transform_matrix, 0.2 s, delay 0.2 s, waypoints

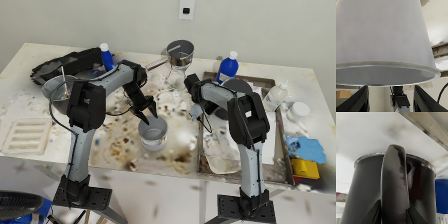R 435 -205 94, 35 -50 -79, 82 57 0, 22. L 314 79 141, -44 -52 -73, 74 -67 3, 45. Camera -146 -8 888, 56 2 -83, 6 -100 2
right matrix: -0.456 0.818 0.350 0.435 0.646 0.575 -0.503 -0.205 -0.612 -0.004 -0.791 0.094; gripper: 0.022
left matrix: 0.512 0.738 -0.439 0.314 0.528 -0.673 -0.518 0.079 -0.678 0.034 -0.735 0.141; gripper: 0.045

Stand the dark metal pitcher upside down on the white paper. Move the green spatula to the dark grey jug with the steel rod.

right matrix: -0.467 0.825 0.319 0.431 0.656 0.565 -0.500 -0.206 -0.593 -0.025 -0.805 0.090; gripper: 0.000
left matrix: 0.512 0.737 -0.440 0.312 0.527 -0.675 -0.517 0.081 -0.678 0.033 -0.735 0.142; gripper: 0.048
